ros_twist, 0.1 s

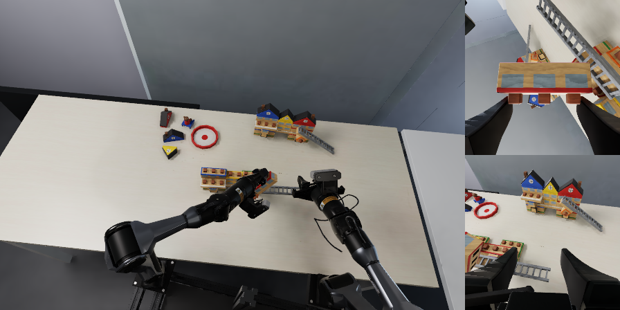R 298 -188 257, 83 24 -51, 22 -97 -10, 55. L 296 -18 223, 73 -48 -48, -21 52 -83, 77. Camera -120 43 1056, 51 3 -86, 10 -99 3

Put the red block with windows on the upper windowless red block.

right_twist: {linear: {x: 0.087, y: -0.051, z: -0.005}, angular: {x: -0.10, y: 0.64, z: 0.07}}
right_gripper: {position: 0.055}
left_twist: {linear: {x: 0.043, y: -0.013, z: -0.016}, angular: {x: 0.66, y: -0.26, z: -0.06}}
left_gripper: {position: 0.066}
